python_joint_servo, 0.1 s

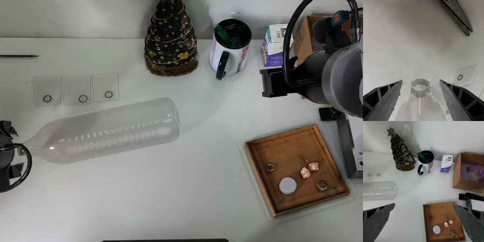R joints -73 48 100 -132 171 39 -31, 354 -190 314, 56 11 -82, 16 -99 -2, 82. L joints 123 71 -71 -128 107 11 -9, 364 278 49, 43 -12 -89, 89 20 40, 52. Camera 0 3 847, 47 -4 -88, -2 -100 4
right.servo_j([-1.281, 0.837, 1.744, -2.309, 2.986, 0.677, -0.549])
right.gripper.move(0.082)
left.servo_j([2.145, 1.233, -1.245, -2.242, 1.861, 0.188, -0.153])
left.gripper.move(0.052)

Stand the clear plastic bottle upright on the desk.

left.servo_j([2.157, 1.229, -1.247, -2.237, 1.873, 0.189, -0.160])
left.gripper.move(0.010)
